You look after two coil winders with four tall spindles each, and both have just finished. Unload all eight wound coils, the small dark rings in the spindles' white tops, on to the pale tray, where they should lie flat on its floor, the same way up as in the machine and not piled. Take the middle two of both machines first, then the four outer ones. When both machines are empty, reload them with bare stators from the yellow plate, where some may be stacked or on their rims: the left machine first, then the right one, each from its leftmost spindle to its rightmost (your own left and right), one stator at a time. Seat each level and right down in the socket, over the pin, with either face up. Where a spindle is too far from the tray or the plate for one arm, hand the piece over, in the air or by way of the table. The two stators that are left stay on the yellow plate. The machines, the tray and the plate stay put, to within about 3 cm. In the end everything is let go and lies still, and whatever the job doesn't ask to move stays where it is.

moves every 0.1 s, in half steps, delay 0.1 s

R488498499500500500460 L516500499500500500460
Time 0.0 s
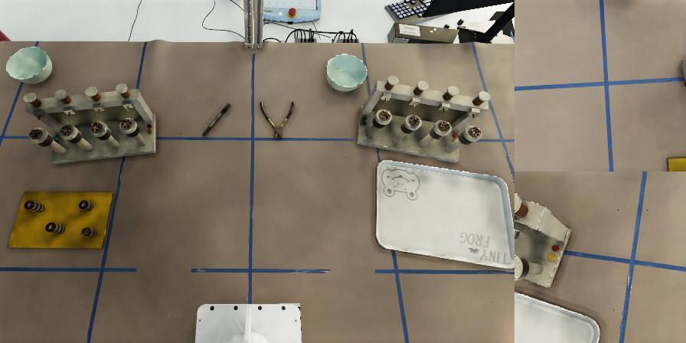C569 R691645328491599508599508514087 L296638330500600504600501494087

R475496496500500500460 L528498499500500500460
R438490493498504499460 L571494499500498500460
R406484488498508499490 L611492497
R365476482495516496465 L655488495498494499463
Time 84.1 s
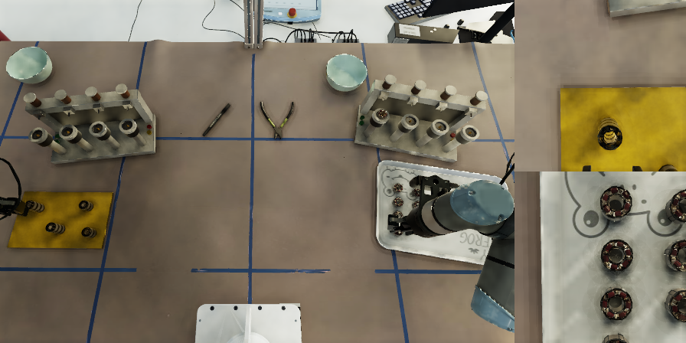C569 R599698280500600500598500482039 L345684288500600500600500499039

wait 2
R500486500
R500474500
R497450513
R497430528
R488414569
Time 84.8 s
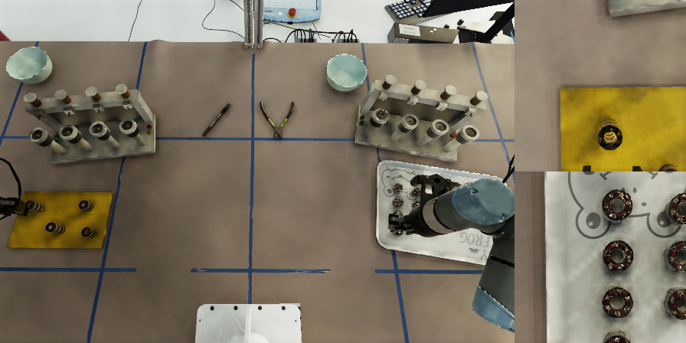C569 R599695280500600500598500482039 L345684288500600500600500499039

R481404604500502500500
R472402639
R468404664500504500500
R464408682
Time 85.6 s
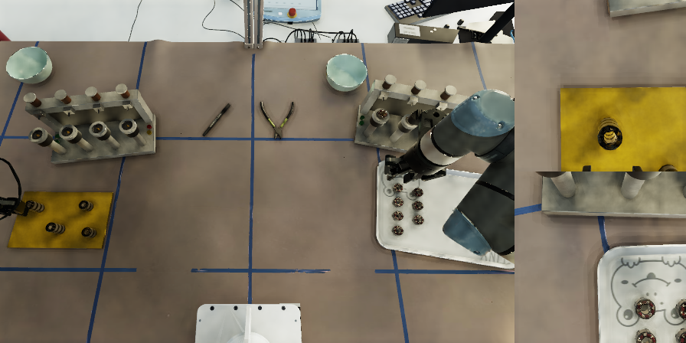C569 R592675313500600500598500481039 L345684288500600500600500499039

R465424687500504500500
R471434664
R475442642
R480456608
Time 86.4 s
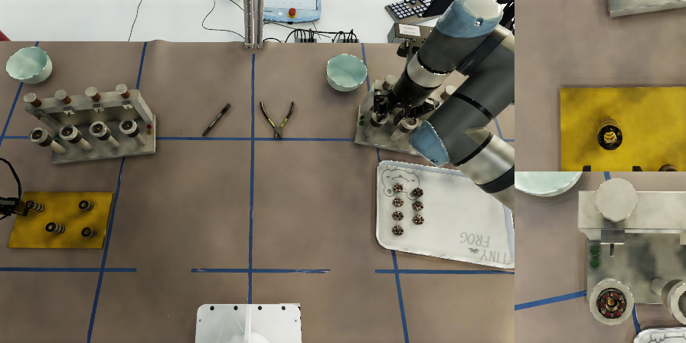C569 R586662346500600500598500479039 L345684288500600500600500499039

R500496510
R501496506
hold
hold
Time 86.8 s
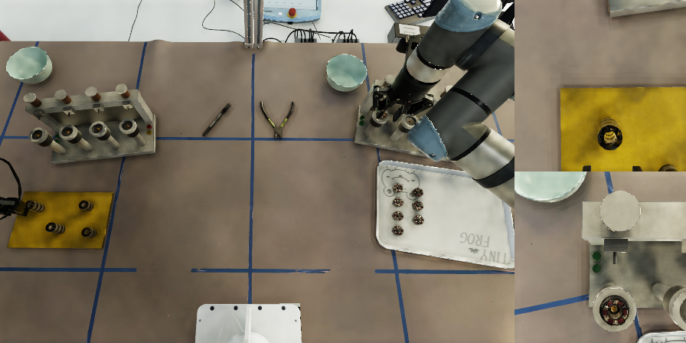C569 R585661348500600500598500479039 L345684288500600500600500499039

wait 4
R503508510
R504512521
R506524535
R509532544
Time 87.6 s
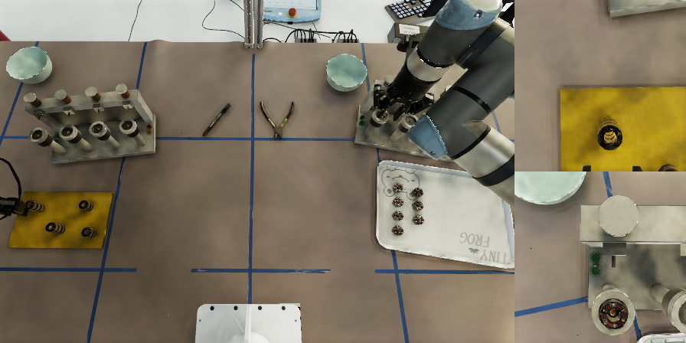C569 R586661349500600500598500478039 L345684288500600500600500499039

R508536539
R505538529
R503534520
R501528511
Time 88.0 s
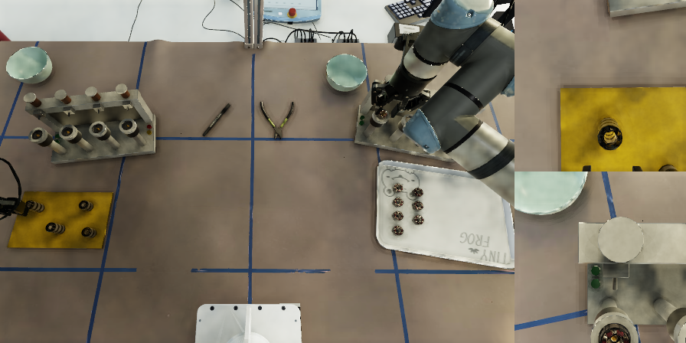C569 R587665353500600500598500479039 L345684288500600500600500499039

R499518504502500501461
R497512500500500500461
R498506499500500500461
R500506497
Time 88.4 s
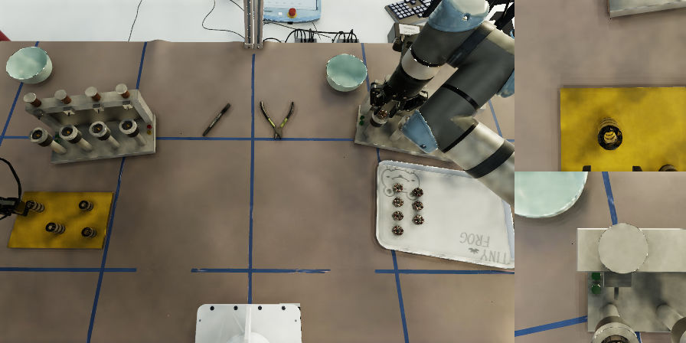C569 R587667355500600500598500478032 L345684288500600500600500499039

R500504497500500500473
R498504499500500500475
R498504499500500500475
R500504497500500500475
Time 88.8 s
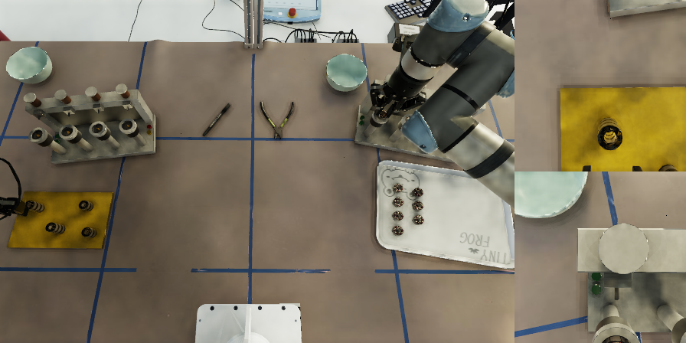C569 R587668355500600500598500478025 L345684288500600500600500499039

R500504497
R500504497
R500504497
R500504497
R501502498
R501500498
R501496498
R501492498
R501482498
R500472497
R504458488
R506450479
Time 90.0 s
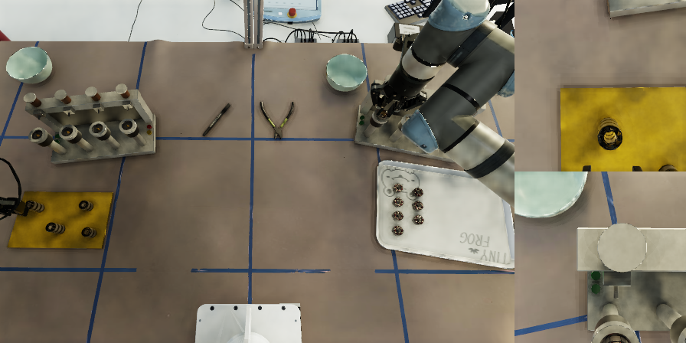C569 R587666354500600500598500478025 L345684288500600500600500499039

R518462443
R532476409
R545502368
R554526337
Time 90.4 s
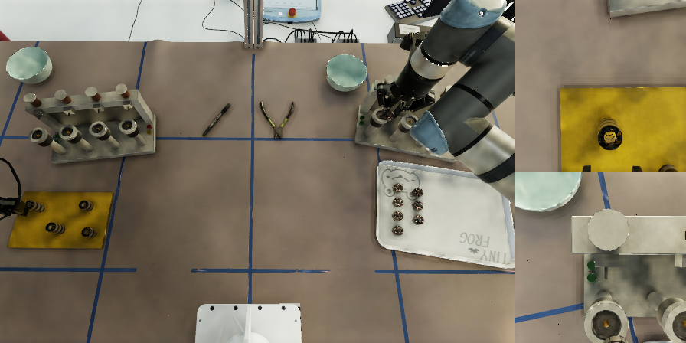C569 R589662349500600500598500478025 L345684288500600500600500499039

R558544318500498500490
R563556309
R564562305500496500490
R563566302
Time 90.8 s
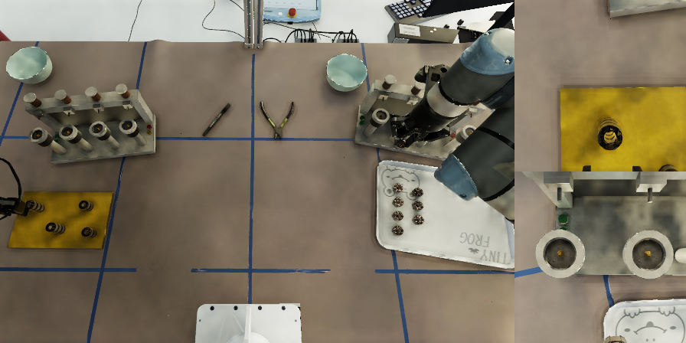C569 R596667328500600500598500479025 L345684288500600500600500499039

R565568300
R565570300500496500490
R564576305
R563580309
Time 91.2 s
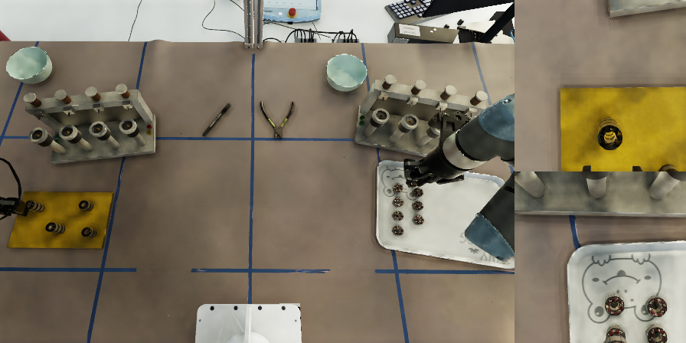C569 R604676304500600500598500480025 L345684288500600500600500499039

R555584333
R546586357
R533582397
R522578431
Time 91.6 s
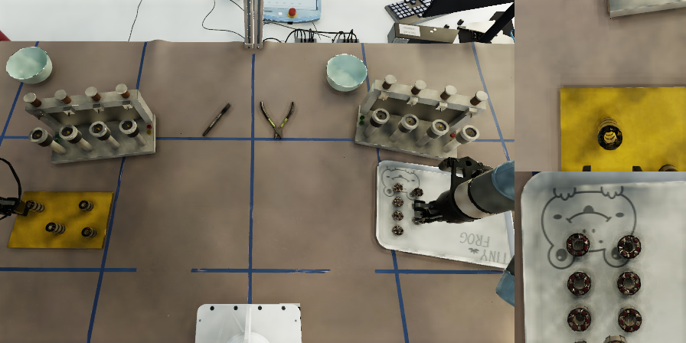C569 R610686284500600500598500481025 L345684288500600500600500499039

R515566461
R509556479
R506542489
R504532495
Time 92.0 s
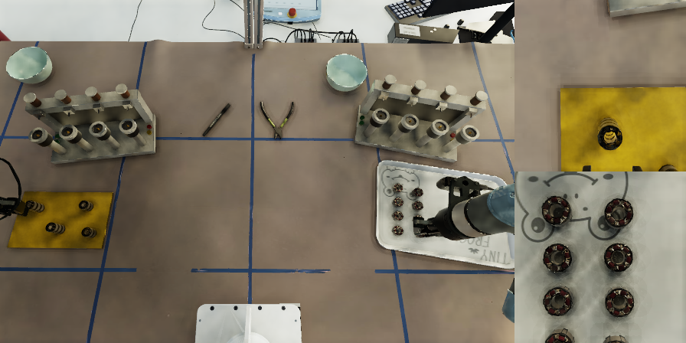C569 R612694278500600500598500481025 L345684288500600500600500499039

R501520498500498500514
R498510499500498500514
R497504500500498500514
R497502500500498500514
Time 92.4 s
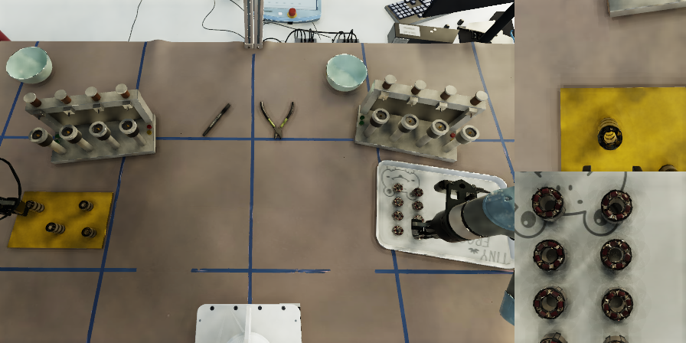C569 R613697277500600500598500481026 L345684288500600500600500499039

R499500502500500500512
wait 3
R500486500 L501506511
R500474500 L500512523
R496436499 L500524536
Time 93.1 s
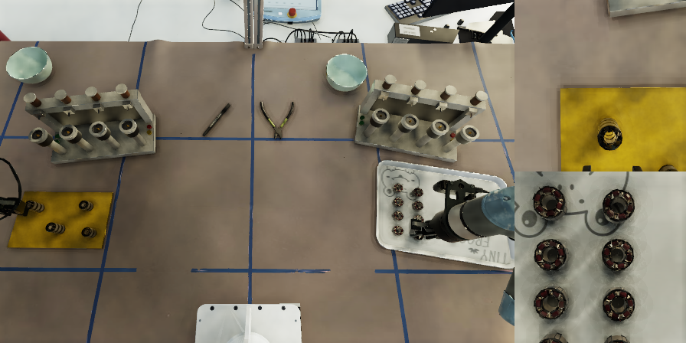C569 R612697277500600500598500482039 L345684289500600500600500499039

R492406497 L498532546
R478392493 L498538539
R466388489 L499538532
R460408490 L500532520
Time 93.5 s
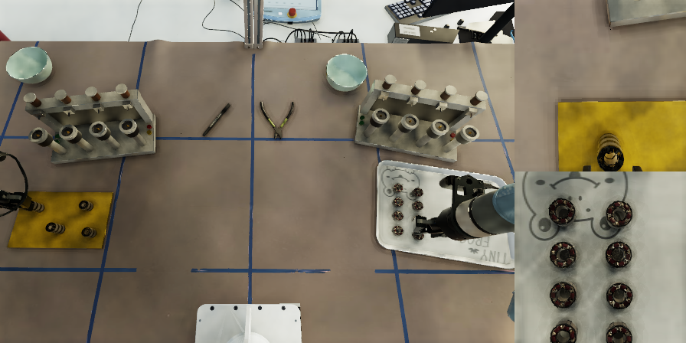C569 R611688277500600500598500481039 L345687293500600500600500499039

R459428488 L499526512
R469454491 L501518506498498499461
R479472494 L500510503498498499461
R487484497 L500506500498500499461
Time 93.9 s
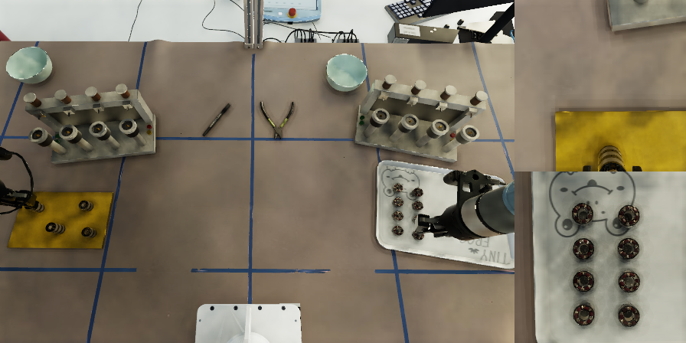C569 R607679276500600500598500481039 L345691295500600500600500499039

R492492497 L500502500
R496496499 L500500500500500500473
L500500500500500500475
L500500500500500500475
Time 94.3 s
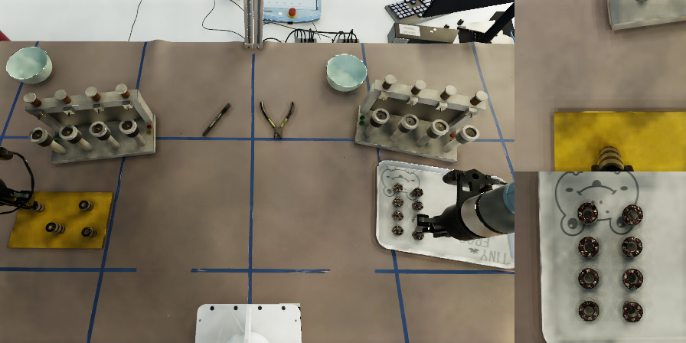C569 R605677276500600500598500481039 L345691295500600500600500499024

L500500500500500500475
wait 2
L500488500
L500478500
L501452506
L500428513
L508406546500496500490
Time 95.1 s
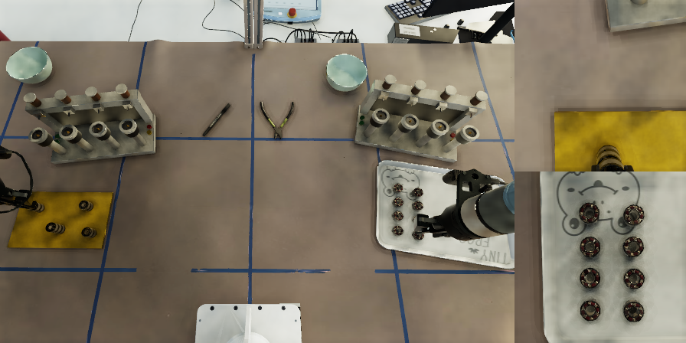C569 R605677276500600500598500481039 L345689295500600500600500499024

L513390578500492500490
L521384617500488500490
L529382646500484500490
L533388664500482500490
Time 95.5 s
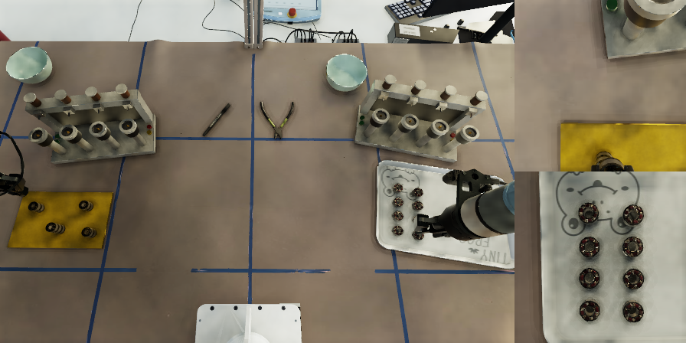C569 R605677276500600500598500481039 L347677303500600499600500502024

L535394675500480500490
L531414664500482500490
L527432652500486500490
L522462623500490500490
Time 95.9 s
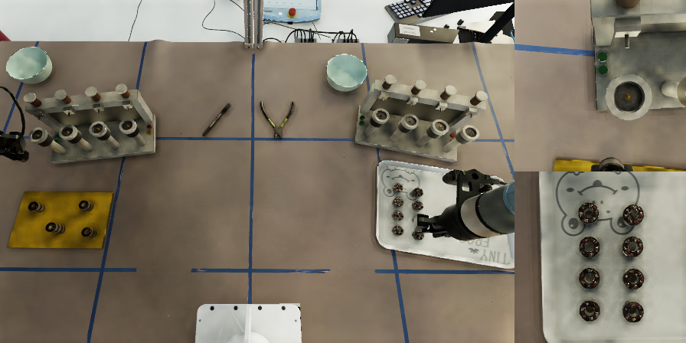C569 R605677276500600500598500481039 L351665323500600499600500509024

L516488598
L510508566
L507520540
L503522522
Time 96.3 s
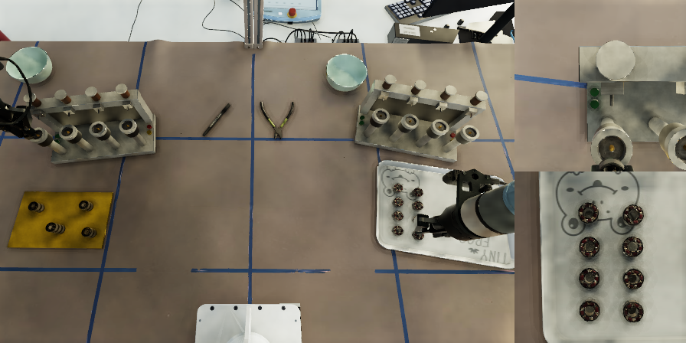C569 R605677276500600500598500481039 L353663336500600499599500512024

L501520511
L501516506
L500510503
L500506500
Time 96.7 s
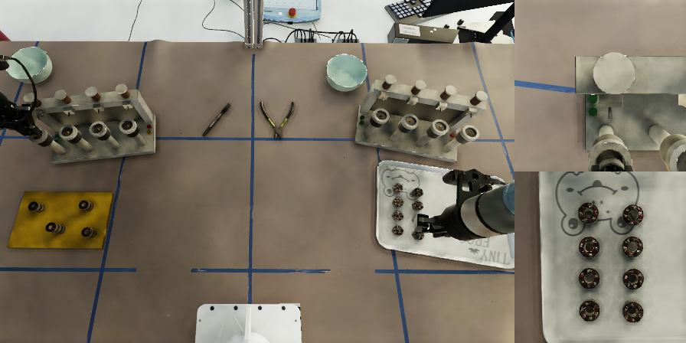C569 R605677276500600500598500481039 L353665338500600499599500513024

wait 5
L500504497
L501506496
L501508496
L501508496
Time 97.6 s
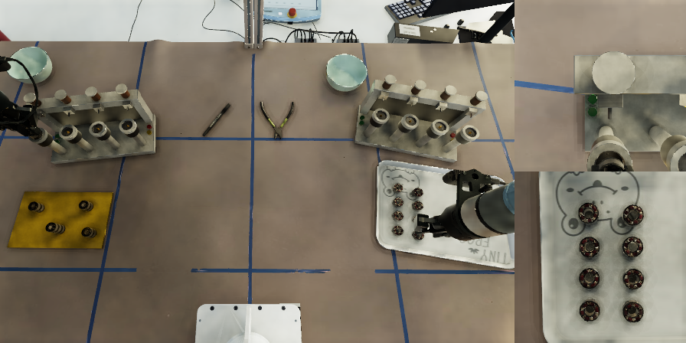C569 R605677276500600500598500481039 L354666337500600499599500513024

L500510497
L498512499
L500512500
L499512502
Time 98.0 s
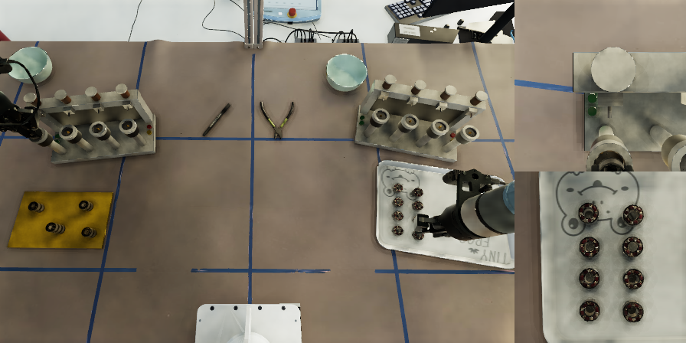C569 R605677276500600500598500481039 L354667337500600499599500513024

L499512502
L500512500
L498512499
L500510497
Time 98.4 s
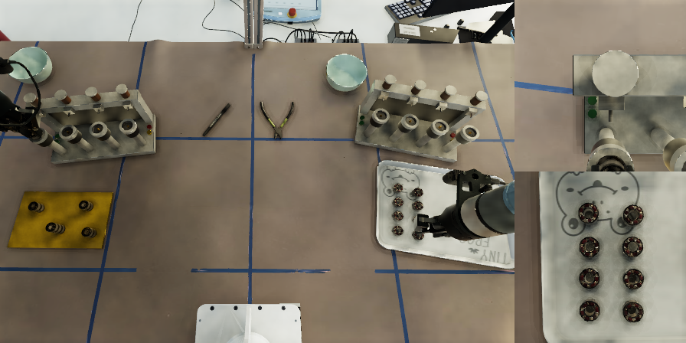C569 R605677276500600500598500481039 L353668338500600500599500513024

L501508498
L502506497
L502506497
L502504497
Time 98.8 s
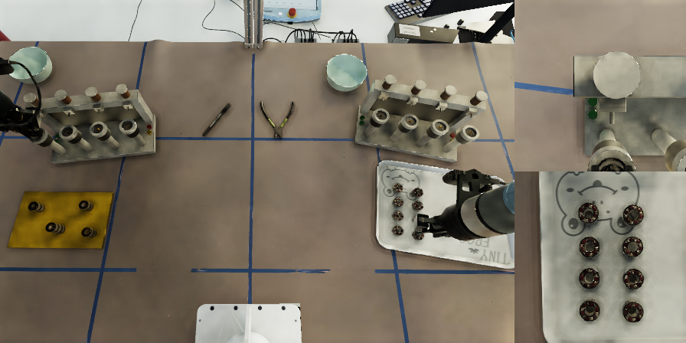C569 R605677276500600500598500481039 L353668338500600500599500513024

L501504496
L501504496
L501504496
L501504496
L501502496500500500515
L502500497500500500515
L502494497500500500515
L502490497500500500515
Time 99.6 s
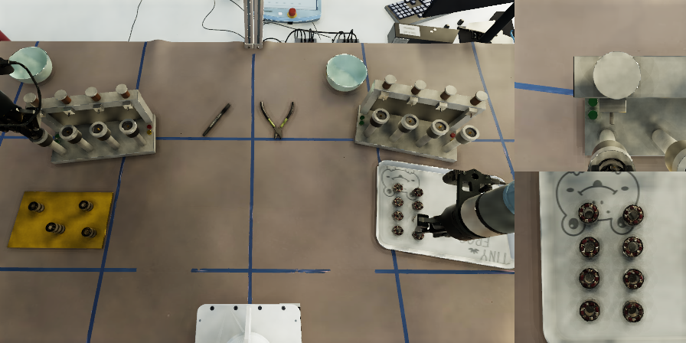C569 R605677276500600500598500481039 L353668338500600500599500513025

L502474491500500500514
L502458491
L504448468
L506442446
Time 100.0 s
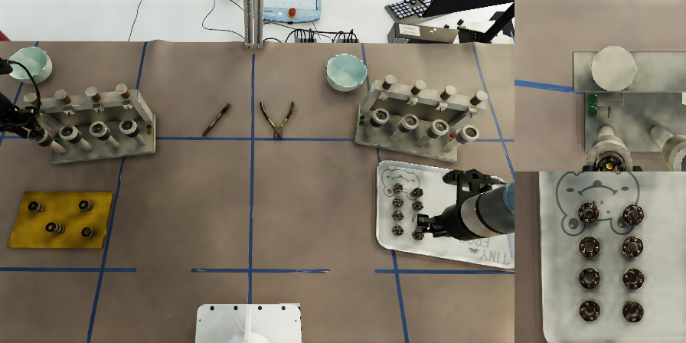C569 R605677276500600500598500481039 L354666337500600500599500513039

L506450439
L507460438
L505472454
L503484470
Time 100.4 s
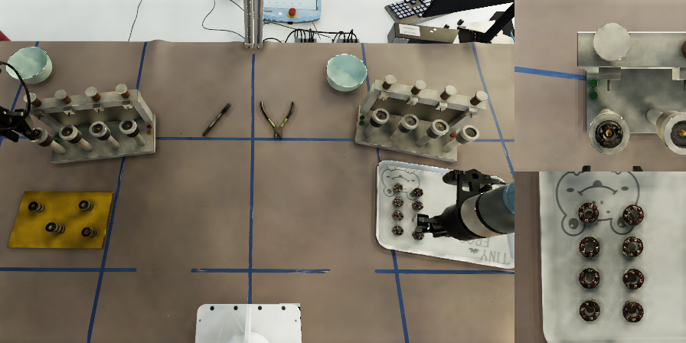C569 R605677276500600500598500481039 L354661330500600500599500513039

L503492482
L502494491
L501496496
hold
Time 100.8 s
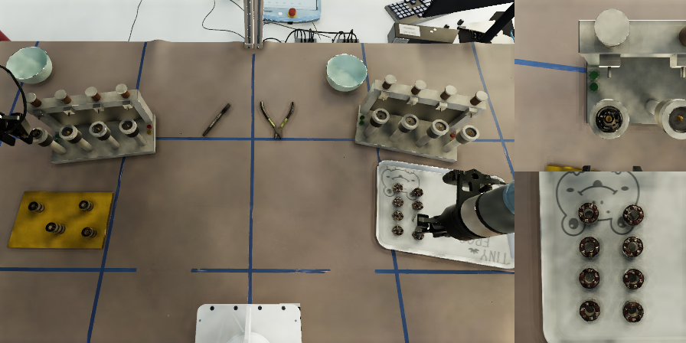C569 R605677276500600500598500481039 L355659328500600500599500513039

hold
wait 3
L507508490
L515516481
L534540448500504500500
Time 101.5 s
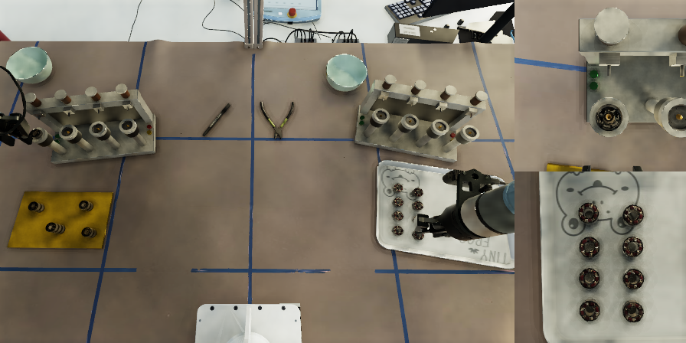C569 R605677276500600500598500481039 L355659327500600500599500513039

L554560420500508500500
L575584389500512500500
L592602364500516500500
L600612350500520500500
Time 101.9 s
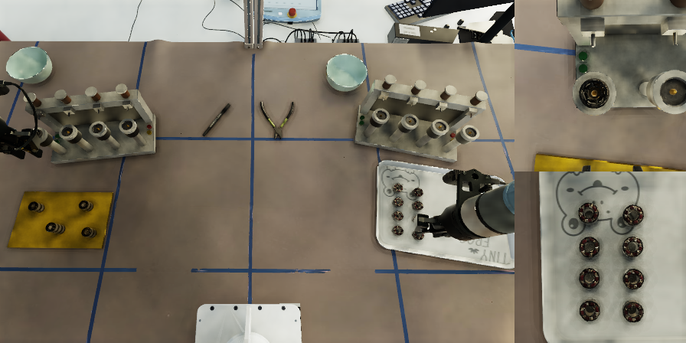C569 R605677276500600500598500481039 L360666319500600500599500510039

L604616341498520499500
L596604354498518499500
L584592370498514499500
L565572399500508500500
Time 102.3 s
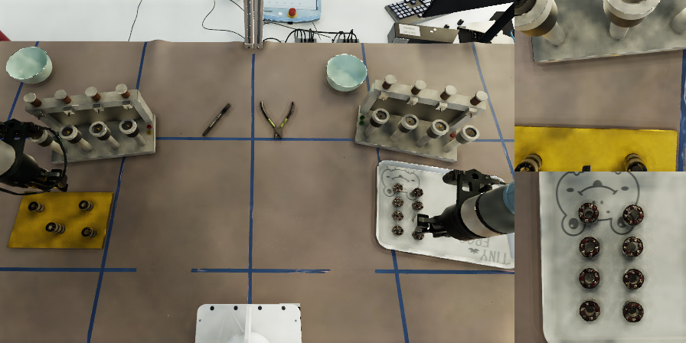C569 R605677276500600500598500481039 L372679301500600500600500502039

L550556422
L533536450
L520522470
L511512483
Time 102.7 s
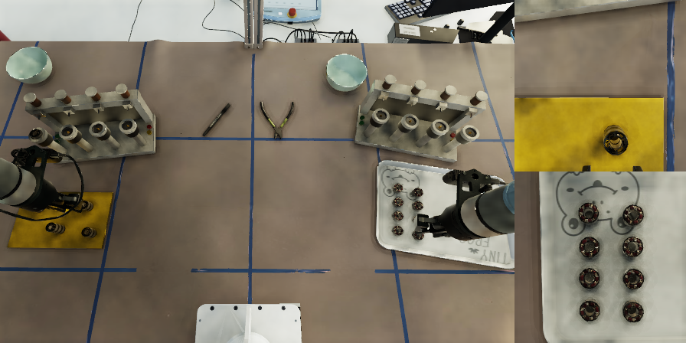C569 R605677276500600500598500481039 L379686291500600500600500500039

L506506492
L504504495
hold
hold
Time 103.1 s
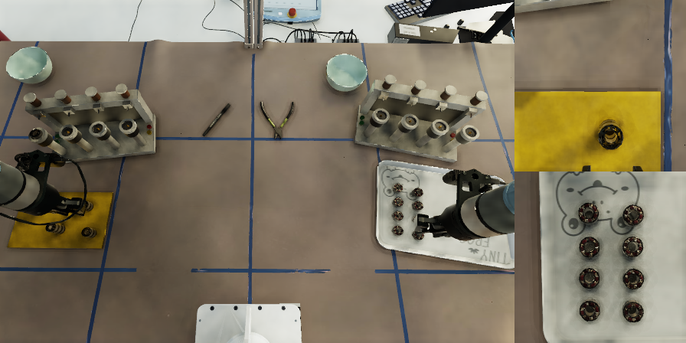C569 R605677276500600500598500481039 L380687289500600500600500499039

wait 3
L497504513
L498510526
L498522539
L500530550
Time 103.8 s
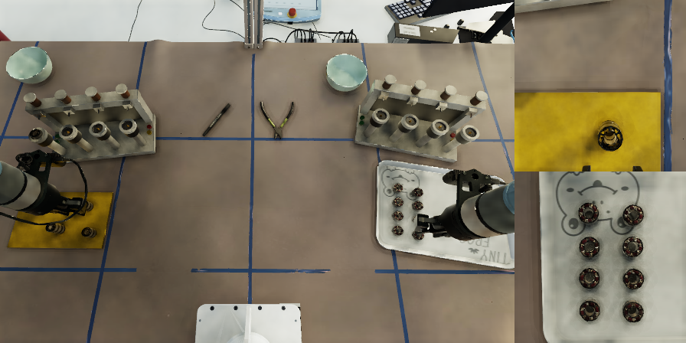C569 R605677276500600500598500481039 L380688290500600500600500499039

L500536543
L502538534
L501532521
L500526513
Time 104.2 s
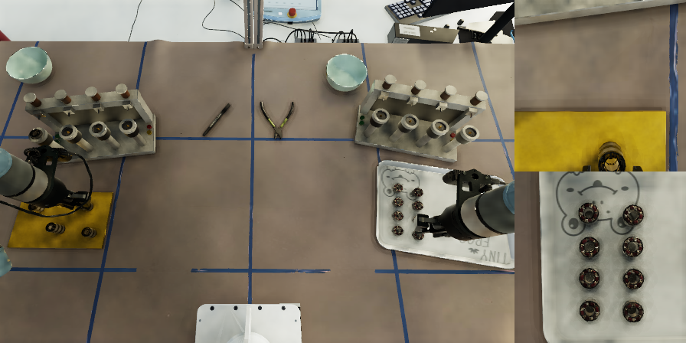C569 R605677276500600500598500481039 L380692295500600500600500499039

L500518507500502500460
L500510503500502500460
L500506503500502500460
hold
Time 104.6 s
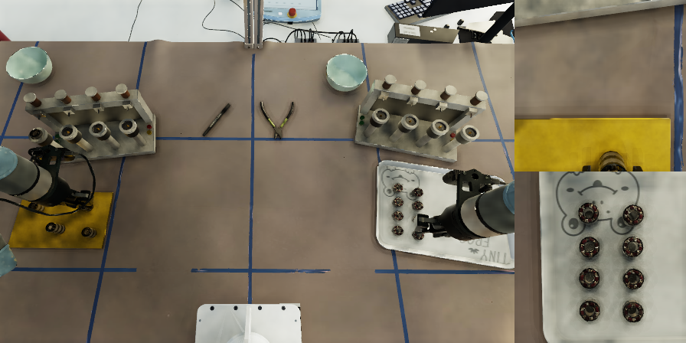C569 R605677276500600500598500481039 L380694296500600500600500499033

L502502501500500500472
L502502501500500500475
L502502501500500500475
L500500500500500500475
L500490500
L500478500
L500452507
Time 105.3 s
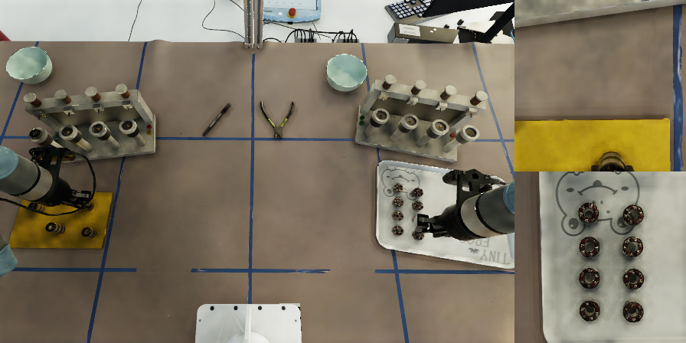C569 R605677276500600500598500481039 L380694296500600500600500499025

L497426513
L491400548500496500490
L485382582500492500490
L480374618500488500490
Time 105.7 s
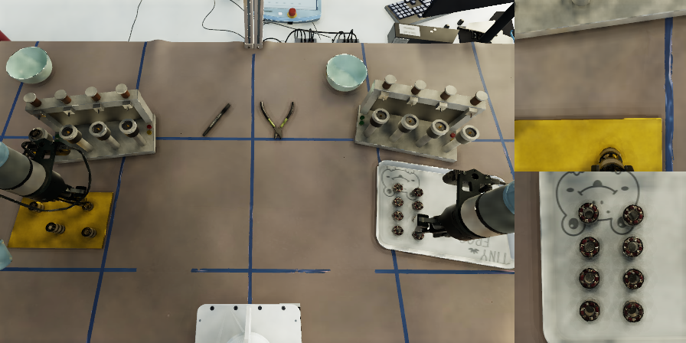C569 R605677276500600500598500481039 L380687298500600500600500499025

L478370647501484498490
L475376665501482498490
L472382675501482498490
L471402667500484500490
